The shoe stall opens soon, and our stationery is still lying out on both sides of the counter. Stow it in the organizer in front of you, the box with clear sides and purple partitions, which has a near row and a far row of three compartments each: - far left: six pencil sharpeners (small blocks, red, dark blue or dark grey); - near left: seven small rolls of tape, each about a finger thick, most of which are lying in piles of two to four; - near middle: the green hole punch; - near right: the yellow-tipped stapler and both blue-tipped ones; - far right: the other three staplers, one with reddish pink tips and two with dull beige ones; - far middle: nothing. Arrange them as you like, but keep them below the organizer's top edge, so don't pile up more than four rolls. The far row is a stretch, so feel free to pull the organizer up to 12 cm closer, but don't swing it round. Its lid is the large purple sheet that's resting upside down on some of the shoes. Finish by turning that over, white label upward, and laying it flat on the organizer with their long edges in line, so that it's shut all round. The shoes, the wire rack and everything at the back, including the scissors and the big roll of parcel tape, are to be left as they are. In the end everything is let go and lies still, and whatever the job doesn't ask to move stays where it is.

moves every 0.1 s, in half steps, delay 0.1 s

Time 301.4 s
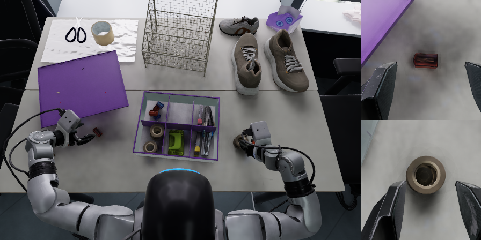C566 R556700317485580558598503521043e575664254 L419698329549571550574497433060e418657265

R511486508 L492500497
R511486508 L492498497
R509486508 L492498497
R505490507 L492498499
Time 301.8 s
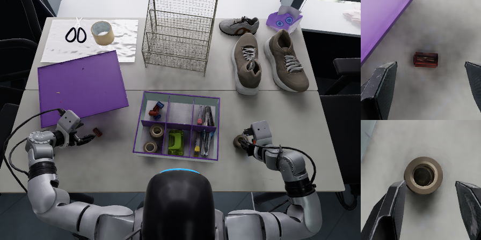C566 R557699318485579559598503520043e576664254 L419698328549571550574497433060e419657265

R502494502 L494496501
R500498502 L496496501
hold
hold
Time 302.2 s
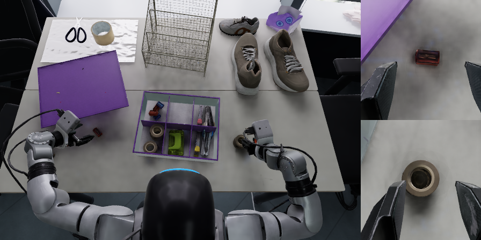C566 R557698318486579560598503519043e576663254 L418698328548571551575497434060e418657265

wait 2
R503514509489496496490 L511522508506498499500
R505526519477492492490 L522546516511496498500
R509544516471490489487 L525556521513496496500
R511560504471492489492 L523552518511498498500
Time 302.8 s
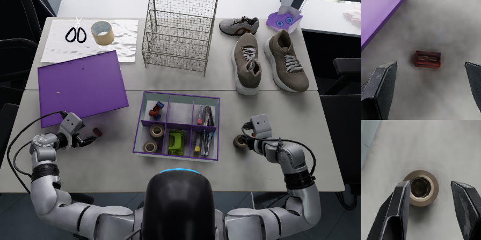C566 R557699323485583554597502524032e575662260 L422704330549568555576498435060e420661265

R511564498481496493500 L508550512
R504558499489498496500 L505548507
R502538500 L500532502
R500518500 L499520496
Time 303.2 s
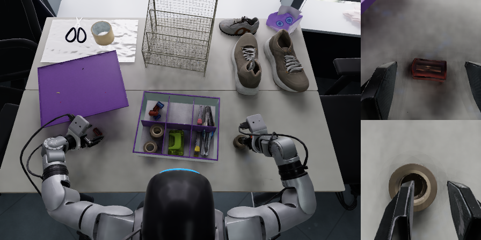C566 R558708322488588547597500525028e574663263 L423711332548566558577500436060e422665267

R498508500 L503510496
R496504499 L505510497
R498504500500500502472e502494498 L505510497498502502460
R498502500500500502472 L505510497498502502460
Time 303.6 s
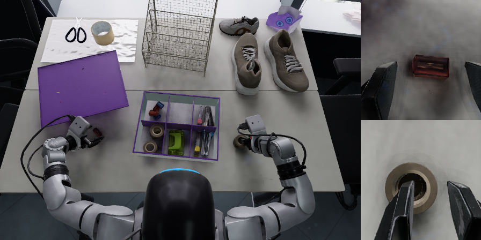C566 R558709322488588546597500525021e573663264 L423711332548566558577500436053e422666267

R496502499500500502486 L502506498498500502460
R498502500500500500489 L502506498498500500469
R498502498500500500489 L502504498498500500469
R498500498500500500489 L501504496498500500469
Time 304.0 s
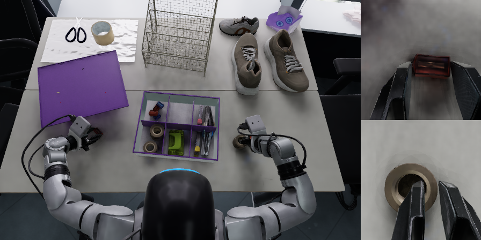C566 R558709323487588547597501525012e574662263 L423711332548566557576501435032e422666267

R498478498502498502490 L501480496
R500456498 L502454498498500498490
R500430498507496507490 L506424499502500490490
R498414500514492511490 L510398510509500483490
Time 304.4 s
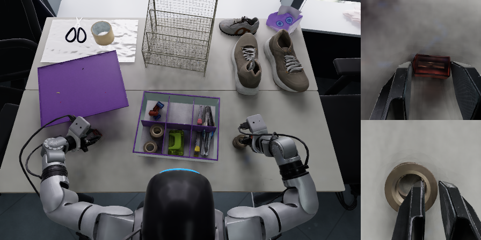C566 R558705322486587547597501526012e574660263 L423709331548569555576499435032e421664265

R498440500511494508490 L509426508509500485490
R496470501507496505490 L509458508508500491490
R497490504 L503480505505500495490
R500492502 L501482506
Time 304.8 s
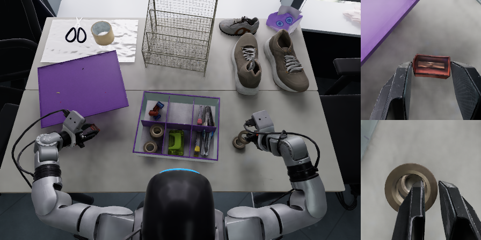C566 R558697322481584550596504529012e576656261 L424700331551565556576496435032e419660264

R503492505 L497482506
R504494503 L497484508
R504496503 L497486506
R502496502 L499492504
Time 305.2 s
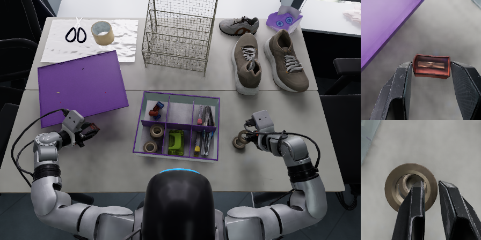C566 R558696322481584551596504529012e576656261 L424698332552564557576497435032e419660264

L500496500
hold
hold
hold
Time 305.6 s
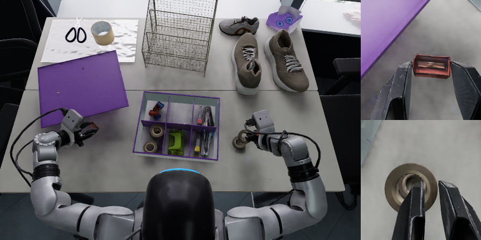C566 R558696322481584551596504529012e576656261 L424697332552563558576497435032e419659264

hold
L529498509499504504490
L558494518499506508490
L573492523496508510490
L577494522494508509490
L577496522494508509490
